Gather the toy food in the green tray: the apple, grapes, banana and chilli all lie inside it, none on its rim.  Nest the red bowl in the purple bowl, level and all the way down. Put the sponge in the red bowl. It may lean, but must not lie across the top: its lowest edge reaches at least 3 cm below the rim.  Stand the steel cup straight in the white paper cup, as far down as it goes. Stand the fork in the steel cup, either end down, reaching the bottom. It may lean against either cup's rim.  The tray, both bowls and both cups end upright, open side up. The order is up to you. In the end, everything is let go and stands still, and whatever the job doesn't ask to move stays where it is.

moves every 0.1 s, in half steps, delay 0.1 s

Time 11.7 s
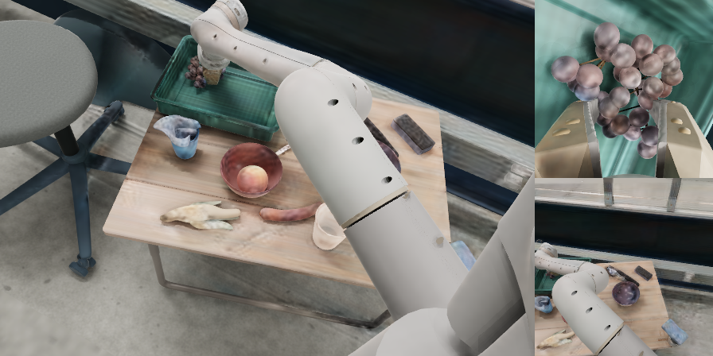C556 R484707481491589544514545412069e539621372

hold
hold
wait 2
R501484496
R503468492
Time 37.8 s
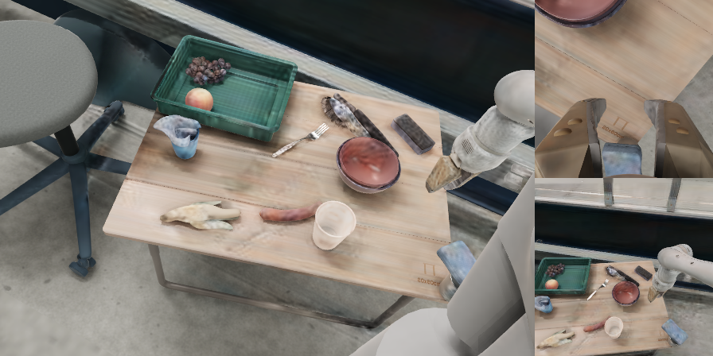C556 R615680372485599494407484467056e631567292

R521494429503500492509
R522494428503498492513
R522494431504498490509
R521496429504498490512
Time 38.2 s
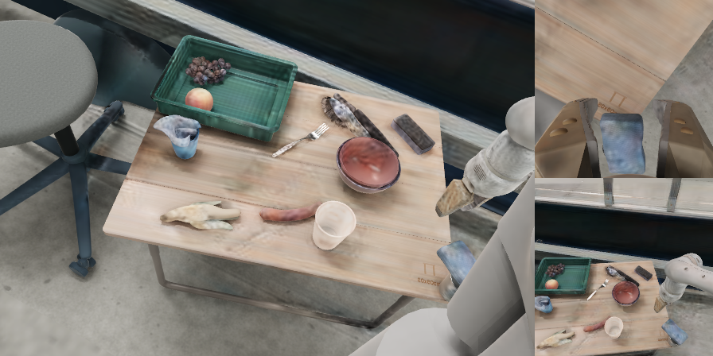C556 R619680358492600496407491465072e630561279

R521496429503498492508
R513498456
R512500463501500496507
R509502463501500496507
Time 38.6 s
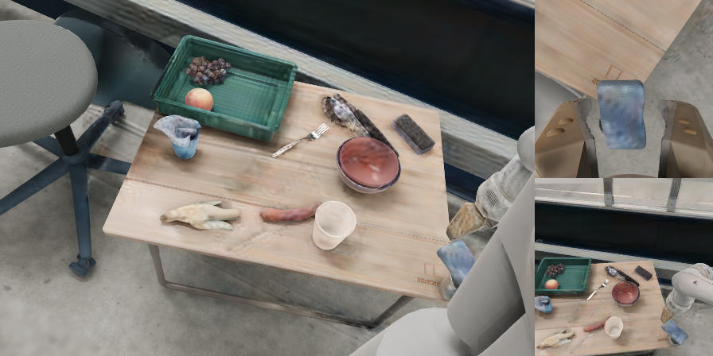C556 R623680346496600497407496464083e628557269

R513502456501500496500
R507500476
R506504480
R503508483501498499500
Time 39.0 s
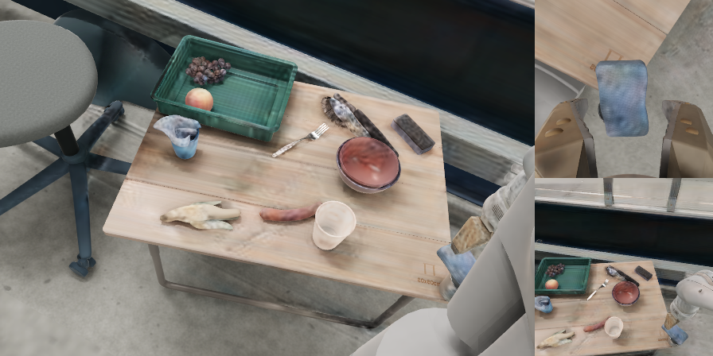C556 R624681340498600498407498464088e626555264

R504510482
R503508486
R503506489501500499500
R502506490
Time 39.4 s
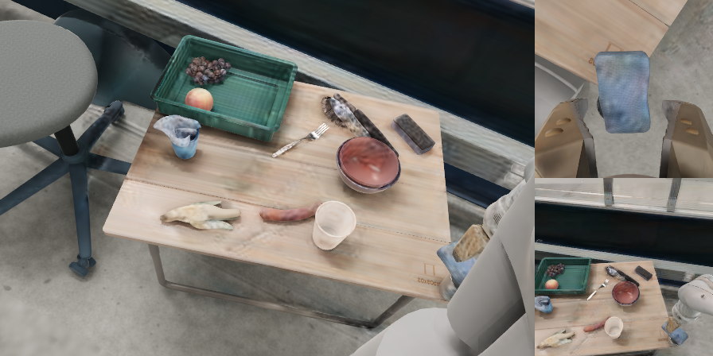C556 R625682337499600498407499464088e626555262

R502504490
R502504490
R500504492
R500502494
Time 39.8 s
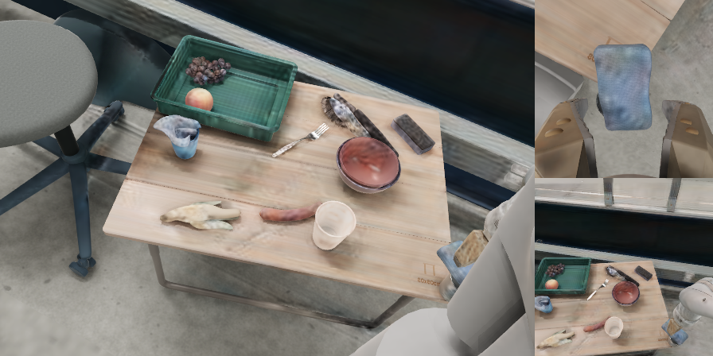C556 R626684335499600499407499464088e626555261

hold
hold
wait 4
R499520501500500497500
R499538501
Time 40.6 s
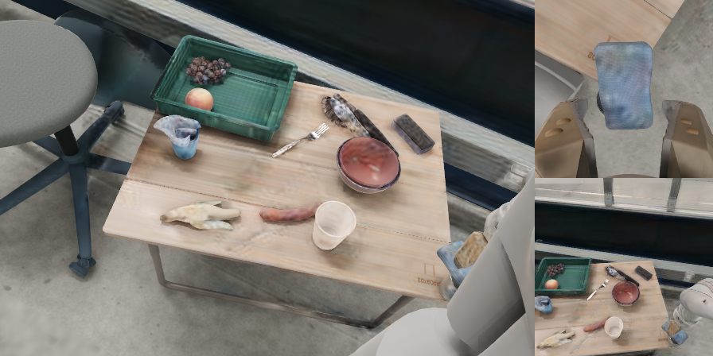C556 R626684334500600499407500464088e626555261

R494548500
R499548499
R499536499
R497522497
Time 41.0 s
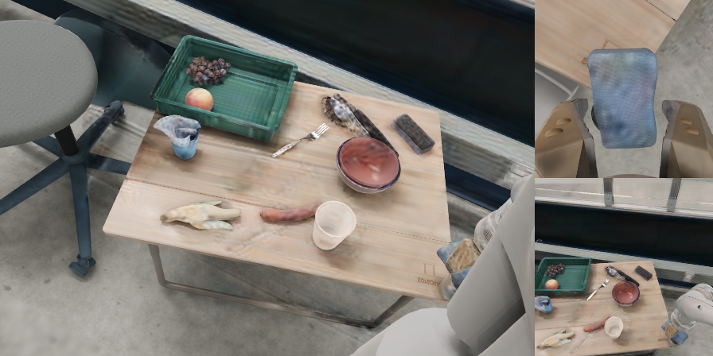C556 R626692335501600499407501463088e629558264

R499510499
R501506499
R501504499500500500460
R500502500500500500460
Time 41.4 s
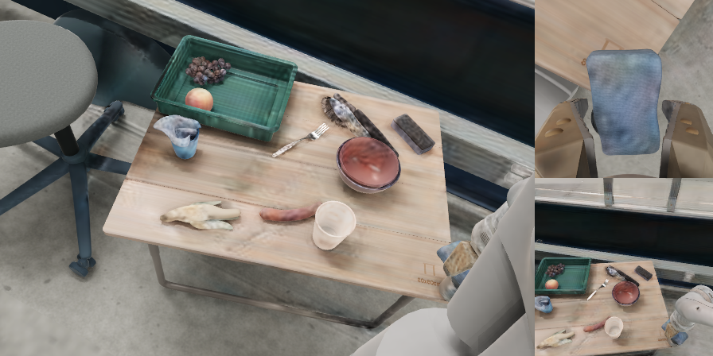C556 R626694334501600499407501463082e630559266

R500502500500500500460
R500502500500500500460
R500502500500500500460
R500502500500500500460
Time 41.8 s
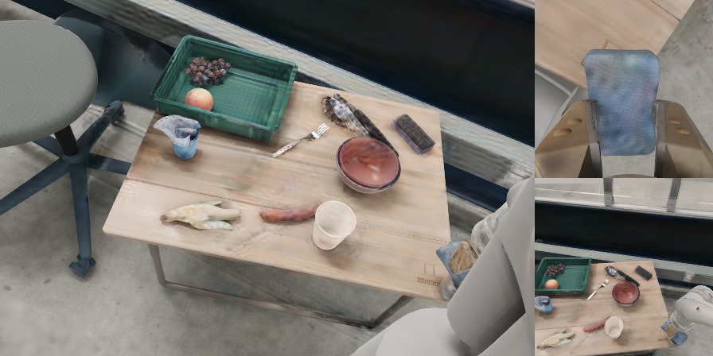C556 R626694334501600499407501463055e630559266

R500500500500500500460
R500480500
R500458500
R501440501
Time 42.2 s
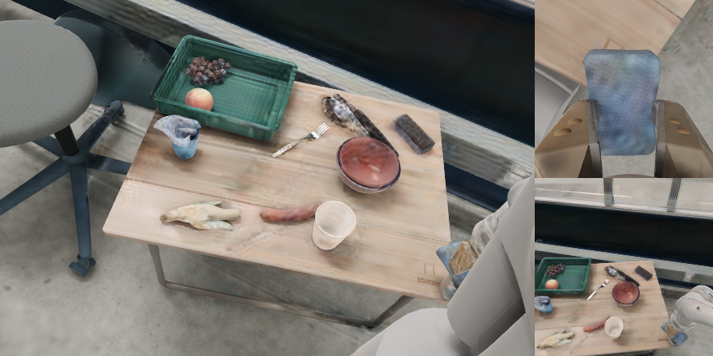C556 R625692334501600499407500463055e629558265

R501436501
R503460503
R501484504
hold
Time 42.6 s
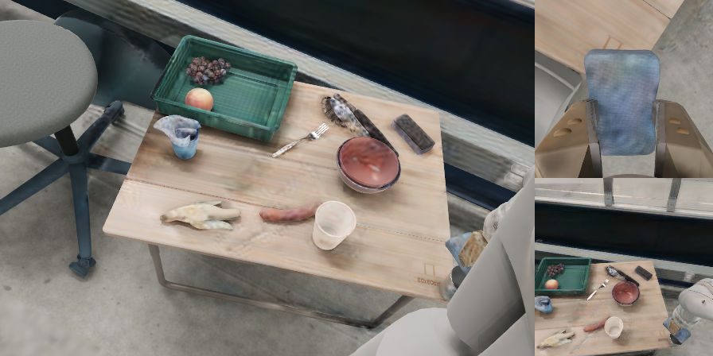C556 R626683334501600499407501463055e625554260

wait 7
R490486518503500500490
R481474535504500501490
R470476552506500503490
R465488559507500504490
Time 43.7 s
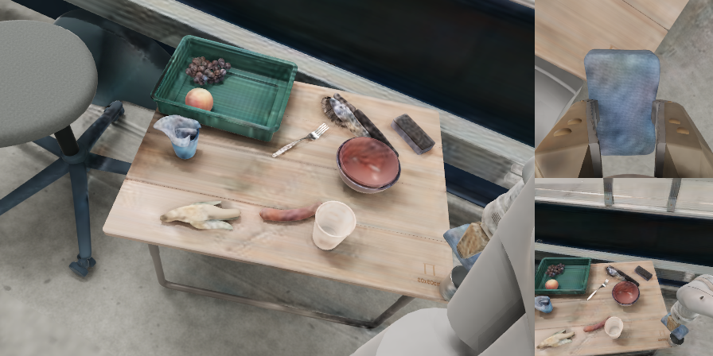C556 R623680339500600501407501464055e625553261

R461496563508498503490
R461500563508498503490
R460502562507498504490
R460502562507500504490
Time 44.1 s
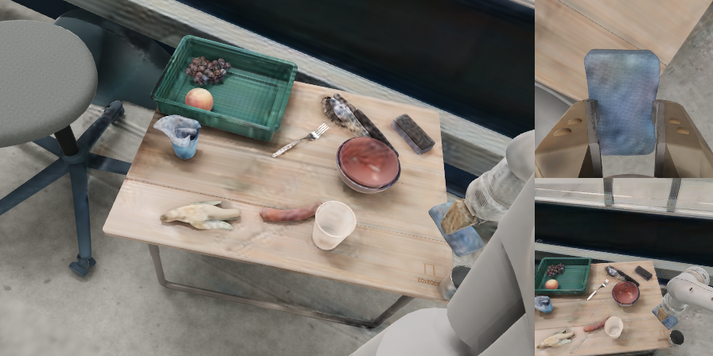C556 R617678351498600507407501464055e625555268

R461504563508500503490
R461504563510498504490
R460506562508498506490
R460506562507500504490
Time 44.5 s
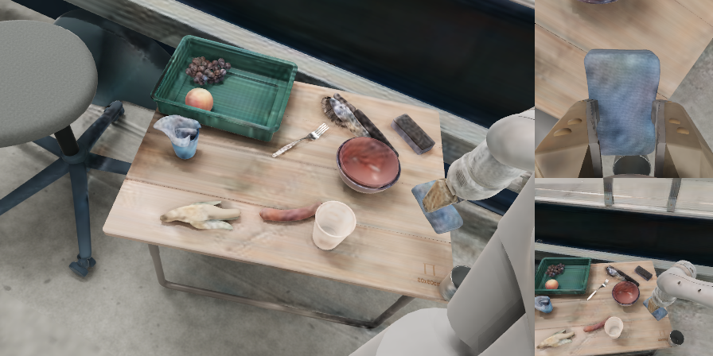C556 R610678363496599513407501464055e626557275

R460506562508500503490
R460506562510498504490
R461506560508498506490
R461506560507500504490
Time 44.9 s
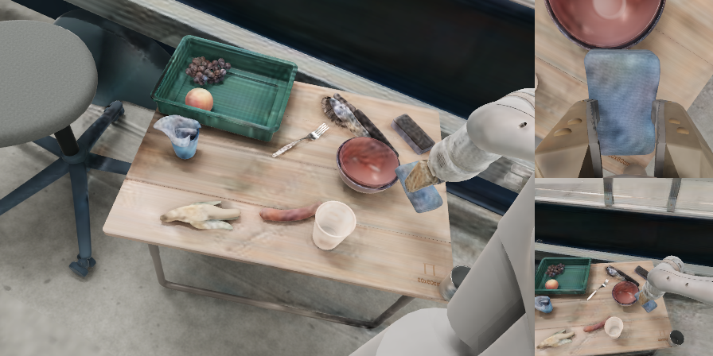C556 R602679375493598519407500464055e627559283

R463506562508500503490
R463508562508500503490
R463510559507500504490
R463510559507498504490
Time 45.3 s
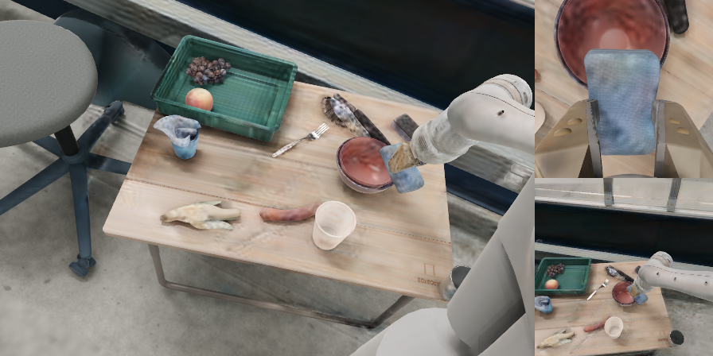C556 R595679388491596525407501464055e627562292

R477508537
R480510531
R481512535504502501490
R476512535
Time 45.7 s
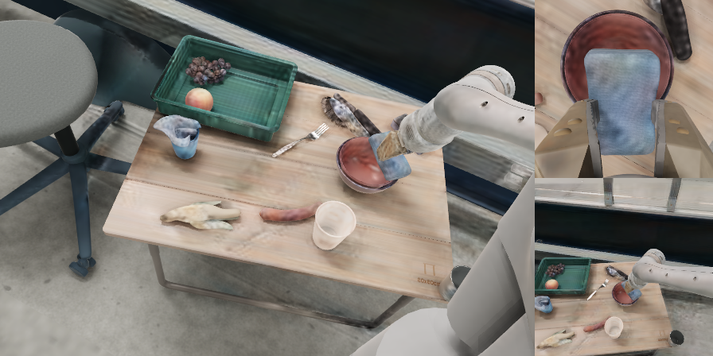C556 R590680396489595529407500464055e626565298

R486510520
R490512515
R493514515501500501490
R491516514
